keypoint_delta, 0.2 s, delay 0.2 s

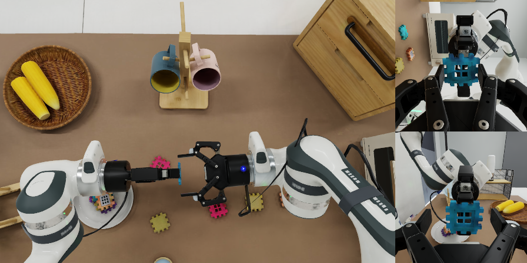R -39 661 -7, -100 0 -9, -9 1 100, 87. L -46 665 -2, 100 0 4, 0 -100 1, 52. Camera 911, 1 99 15, 100 -1 0

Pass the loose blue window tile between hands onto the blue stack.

R502506504497499501502497510 L498501498501512505500493506
